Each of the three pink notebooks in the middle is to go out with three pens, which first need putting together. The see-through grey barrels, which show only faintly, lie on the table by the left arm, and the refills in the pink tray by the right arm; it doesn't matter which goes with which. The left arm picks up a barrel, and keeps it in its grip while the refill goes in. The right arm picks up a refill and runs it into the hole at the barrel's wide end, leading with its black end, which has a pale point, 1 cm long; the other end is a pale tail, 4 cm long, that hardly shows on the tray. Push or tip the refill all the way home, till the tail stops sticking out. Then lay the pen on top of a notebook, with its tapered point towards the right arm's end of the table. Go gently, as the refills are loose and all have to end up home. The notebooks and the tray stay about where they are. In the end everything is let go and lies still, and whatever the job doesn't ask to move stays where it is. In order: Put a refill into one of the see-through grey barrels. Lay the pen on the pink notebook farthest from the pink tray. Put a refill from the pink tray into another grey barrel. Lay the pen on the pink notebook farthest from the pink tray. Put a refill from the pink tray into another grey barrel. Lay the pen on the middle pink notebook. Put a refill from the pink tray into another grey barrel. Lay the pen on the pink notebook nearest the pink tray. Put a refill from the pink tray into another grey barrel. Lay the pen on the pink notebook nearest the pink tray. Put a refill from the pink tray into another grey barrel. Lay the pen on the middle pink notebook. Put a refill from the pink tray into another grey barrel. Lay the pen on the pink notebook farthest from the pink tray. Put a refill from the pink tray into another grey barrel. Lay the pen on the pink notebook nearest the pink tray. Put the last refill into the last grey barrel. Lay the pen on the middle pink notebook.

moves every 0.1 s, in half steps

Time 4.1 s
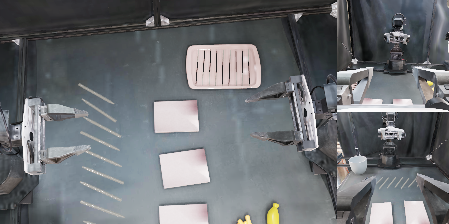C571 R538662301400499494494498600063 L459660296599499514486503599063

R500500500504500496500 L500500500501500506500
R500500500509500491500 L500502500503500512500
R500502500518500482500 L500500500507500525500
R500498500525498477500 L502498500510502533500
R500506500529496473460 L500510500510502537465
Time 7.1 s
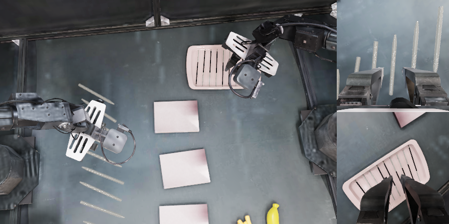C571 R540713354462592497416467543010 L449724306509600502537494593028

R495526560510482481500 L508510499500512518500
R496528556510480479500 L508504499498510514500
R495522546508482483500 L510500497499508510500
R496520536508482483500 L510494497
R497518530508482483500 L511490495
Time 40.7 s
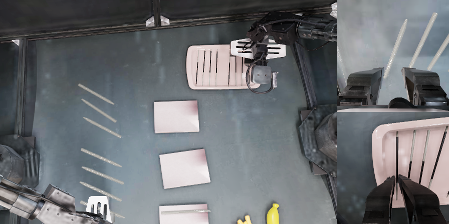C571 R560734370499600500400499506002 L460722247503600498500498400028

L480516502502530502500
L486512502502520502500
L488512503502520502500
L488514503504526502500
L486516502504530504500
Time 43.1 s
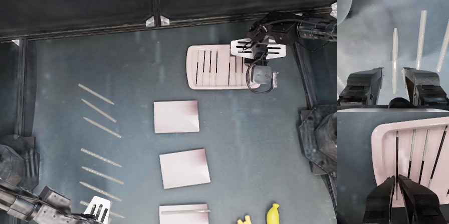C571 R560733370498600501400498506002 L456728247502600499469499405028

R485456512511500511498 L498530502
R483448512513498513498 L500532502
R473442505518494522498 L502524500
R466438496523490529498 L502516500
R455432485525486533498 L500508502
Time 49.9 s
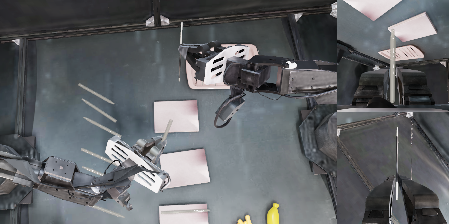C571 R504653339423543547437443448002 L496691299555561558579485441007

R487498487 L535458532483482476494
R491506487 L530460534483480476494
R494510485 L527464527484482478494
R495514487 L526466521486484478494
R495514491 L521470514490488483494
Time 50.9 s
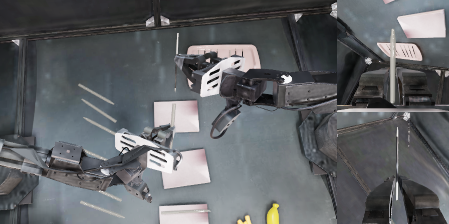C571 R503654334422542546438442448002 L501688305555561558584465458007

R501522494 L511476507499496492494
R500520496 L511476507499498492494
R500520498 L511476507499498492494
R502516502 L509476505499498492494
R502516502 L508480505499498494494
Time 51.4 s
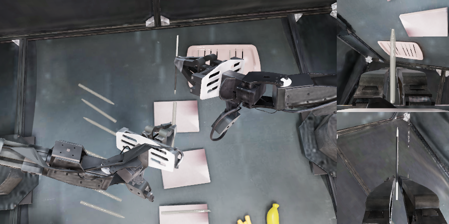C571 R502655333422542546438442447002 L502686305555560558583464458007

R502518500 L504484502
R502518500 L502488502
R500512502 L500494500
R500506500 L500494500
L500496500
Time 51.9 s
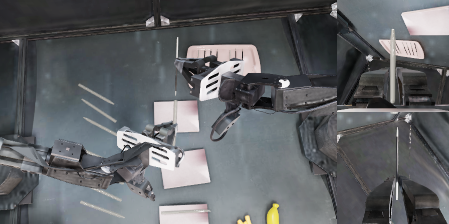C571 R503657333423543546437443447002 L502685306556559558583462459007

hold
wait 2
R500502500
R500502498
R500506496
R501508494
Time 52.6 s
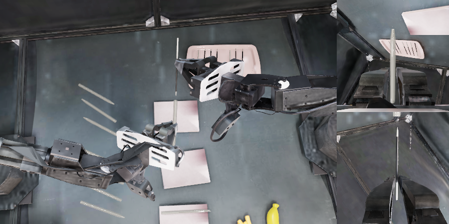C571 R503658333423543547437444447002 L502685306556559558583462459007

R501508494
R500506496
hold
hold
hold
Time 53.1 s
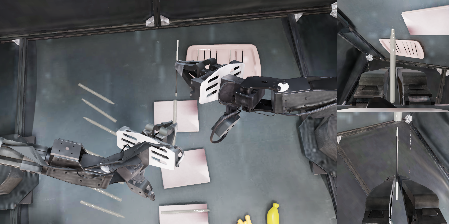C571 R503659333423543547437444447002 L502685306556559558583462459007

hold
R500500498
R498502498
R498504498
R498506496
R501508494
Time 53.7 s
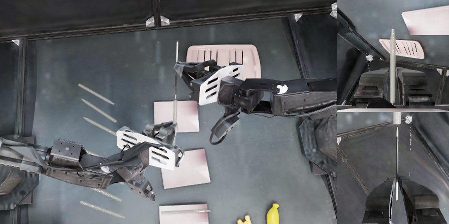C571 R503659332423543547437443447002 L502685306556559558583462459007

R501506494
R500508496
R500506496
R500506496
R499506494
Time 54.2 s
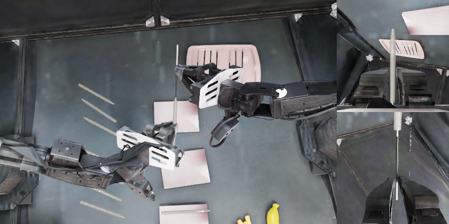C571 R503660331423543547437443447002 L502685306556559558583462459007

R499506494
R501506494
R501506494
R498506496
R500506496
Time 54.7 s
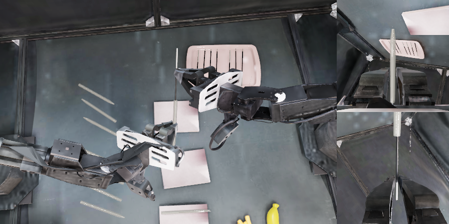C571 R502662330423543547437443447002 L502685306556559558583462459007

R500506496
R500504498
hold
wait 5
R500502496
R501504494
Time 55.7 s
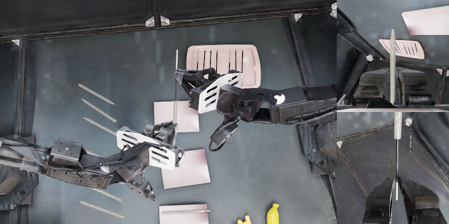C571 R502662329423543547437443447002 L502685306556559558583462459007

R500514486
R498520480
R499524476
R499526474
R499524476
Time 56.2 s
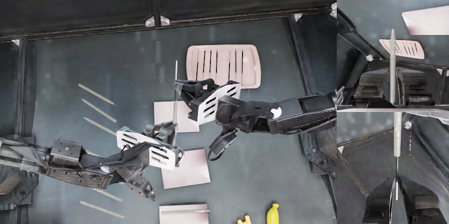C571 R502667325423543546437443447002 L502685306556559558583462459007

R499524476
R500518482
R501512488
R501504494500500500514
R500502498500502498508
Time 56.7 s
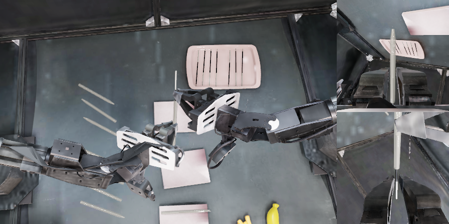C571 R502670321423543546437443447008 L502685306556559558583462459007

hold
hold
R498496500
R498494500
R498494500
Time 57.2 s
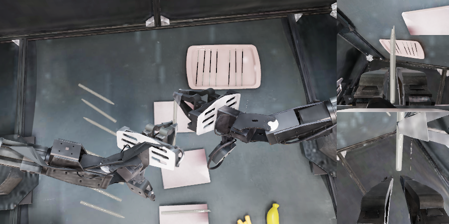C571 R502671321424544547436444448009 L502685306556559558583462459007

R502492496
R509488493
R517484488
R521480488
R521482488
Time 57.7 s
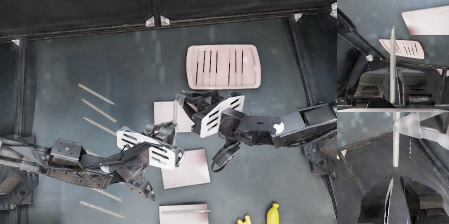C571 R504669319423544547436444448009 L502685306556559558583462459007

R521490492
R519494494
R519496494
R519494494
R517496496
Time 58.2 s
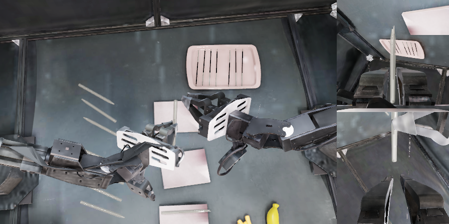C571 R507667317423544547436443448009 L502685306556559558583462459007

R512498499
R510502501
R508502503
R508502503
R506502501
R506502501
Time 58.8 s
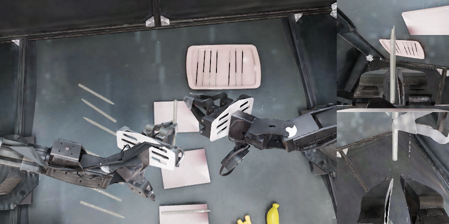C571 R508666317423544547436443448009 L502685306556559558583462459007

R504502502
hold
hold
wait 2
R505500507496500498500 L500500500496496500494
R508502515491502493500 L500498498490494499494
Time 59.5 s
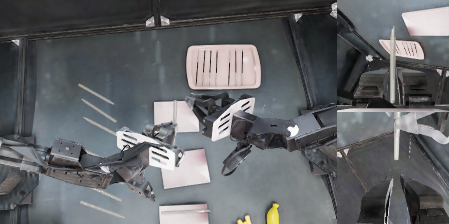C571 R509667317424545546435444448009 L502685305555560558583461460007

R520502534480506484500 L501498490476486499494
R528498551470510479500 L502500486468480500494
R537494564466512480500 L504504478466478500494
R539494567466512480500 L505514472468478502494
R536496560472512485500 L505516472472482503494
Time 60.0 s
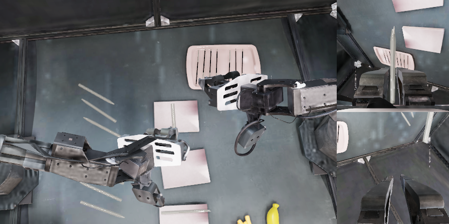C571 R518669329436566540423449461009 L502685302548572550587455481007

R532506558473512487500 L506518468475482503494
R534516558475510485500 L506522464475480503494
R537520564476512483500 L506524460473480503494
R521510543481510492500 L508516467482488502494
R518520538483508492500 L508518465484488502494
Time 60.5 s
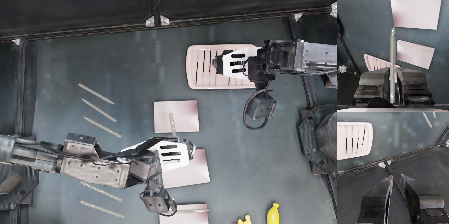C571 R526674341448579533415454473009 L502688297540580544589455500007

R520534538483506490500 L506524460482486502494
R528546553481510486500 L507528453477484504494
R522538541485510488500 L506522462484488502494
R522548537483510486500 L506522462483486504494
R524558537483508486500 L507524458481484504494
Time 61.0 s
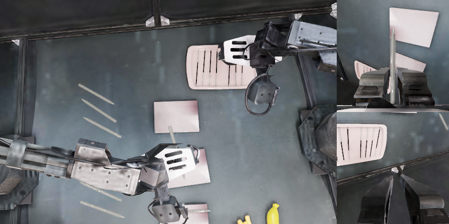C571 R531681350456586526410460482009 L503692290534586537589458516007

R531568548482510484500 L507528453477480506494
R524550539487508489500 L504522460483486504494
R524552535485508486500 L504522460483486504494
R524558537486508484500 L505522458483484504494
R531568546482512482500 L507526453479482506494
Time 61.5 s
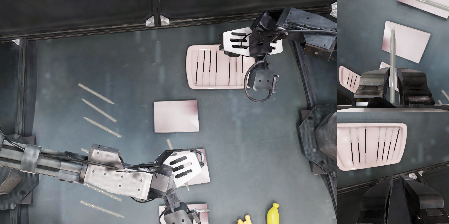C571 R537693359468592520405469490009 L504697284527592529587464533007

R522552535487510489500 L506520460485486504494
R521554530485510488500 L506520460485486506494
R519564528484508484500 L505522456483482506494
R524574535482512480500 L506524450481480508494
R515552528487510487500 L504520460485486504494
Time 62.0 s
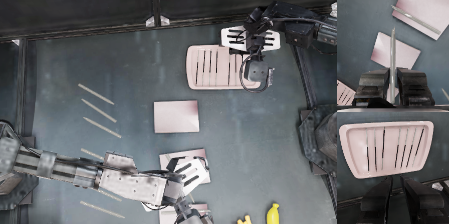C571 R543707365481597512402481499009 L505702277519596522583473548007

R509552523487510487500 L505520458485484506494
R506562521486510482500 L505524452483480508494
R508570521484512480500 L506526450481480510494
R504570515486514480500 L505530440479476512494
R501568508486512482500 L505532434476470513494
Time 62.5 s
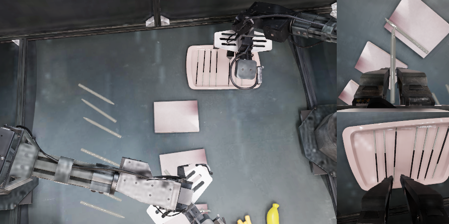C571 R546721368496600503400496507009 L506707269509599511575485565007

R499552506491508489500 L506536428478466514494
R498536504496506496500 L506538426480464514494
R496516504 L506538426485462508494
R496506504 L506536426491460505494
L508536428496458502494
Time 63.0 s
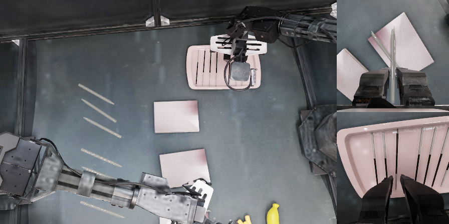C571 R546727369499600501400499509009 L507716256500600502550498586007

L506536428496458500494
L507530436498458498494
L506526446498458498494
L505520456498458498494
L504518464498458498494
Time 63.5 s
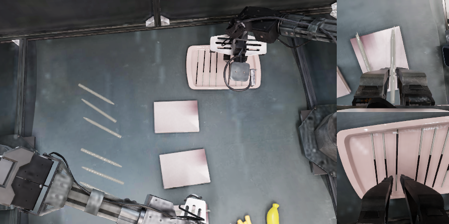C571 R546727369499600500400499509009 L508723246500600502517498599007

L503518476498460500494
L502518482498462500494
L502520486498476498494
L501518488498488498494
L497520490
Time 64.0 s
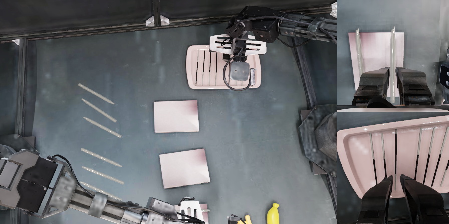C571 R545727369499600500400499510009 L510727244501600501495499600007

L493520491500496502494
L493520491
L491522493
L491518493
L491512493
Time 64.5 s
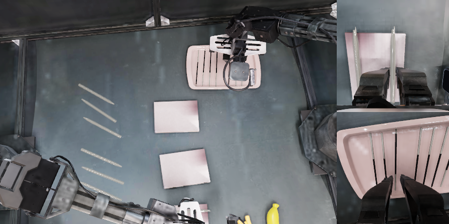C571 R545727369499600500400499510009 L510730244501600501494500600007

L491510493
L491508493
L491508493
L491506493
L495504491
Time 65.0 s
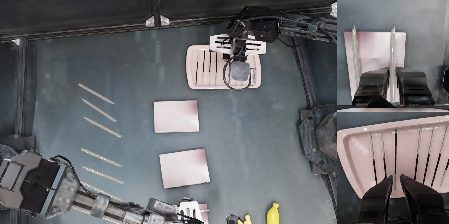C571 R545727369499600500400499510009 L509730244501600501493499600007

L495504493500502502514
L495504493500502502514
L497502494500502502510
L498502496
L498502496
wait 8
R500504500 L498494498
R502508498 L500486498
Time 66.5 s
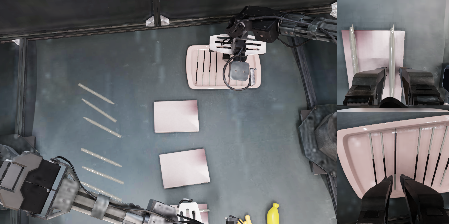C571 R545727369499600501400499510009 L509731243499600501494499600019

R502518498 L500468500
R505528494498502498500 L502450504
R507534495 L493444525501512494500
R507536493 L485440545499522492500
R507528493 L467448561499526492509
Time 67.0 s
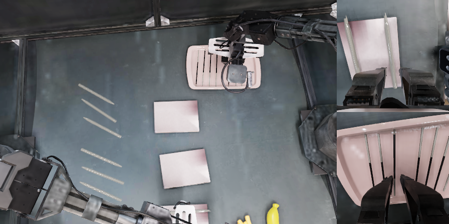C571 R545732369498600501401498510009 L503726243497600501507499600021

R507520495 L458462574499524492509
R507514495 L457470578499520494505
R507512493 L455474580499518494500
R507508493 L451478579501518494500
R507508493 L449480581501520494500
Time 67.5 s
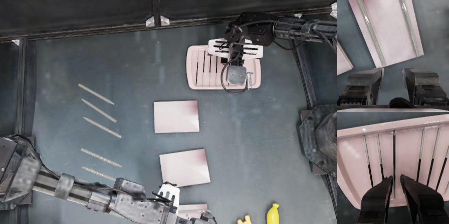C571 R545733369498600501401498511009 L491724255498600501529500596028

R507508493 L465482562501512494500
R507508493 L465482562501506494500
R507508493 L456486568501508494500
R505506494 L447486577500508496500
R505506494 L465488562
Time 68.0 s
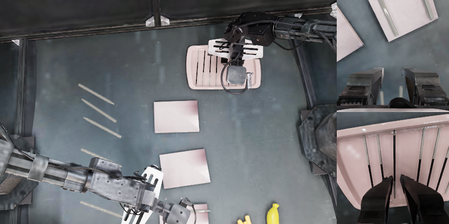C571 R545733369498600501401498511009 L480724266499600501539500592028

R504506496 L461492562
R504506496 L453494565500498496500
R505506494 L443494574
R505506494 L459494560500494496500
R505506494498500500491 L457498560500494498500
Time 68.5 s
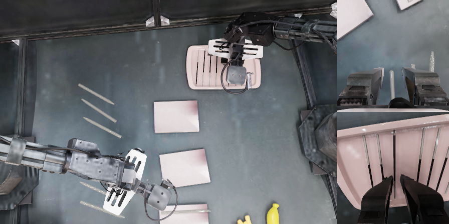C571 R545733369498600501401498511006 L470724275499600500541500591028

R505506494498500500491 L451502563
R501506494 L446504568502494498500
R500506496 L457502558502494498500
R498506496 L462504548
R498506496 L465504544
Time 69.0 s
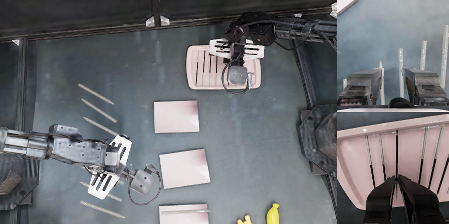C571 R546733369499600501401498511001 L461725284499600501541500591028

R498506496 L467504543500494498500
R498506496 L473502539500494498500
R498506496 L478504534500494498500
R498506496 L481504530
R498506496 L485502525
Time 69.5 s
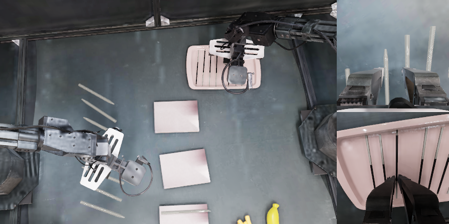C571 R546733369499600501401498511001 L457726289500600501541499591028

R498506496 L485500523
R498506496 L483502522
R498506496 L483502526
R498506496 L485502525
R498506496 L488502521
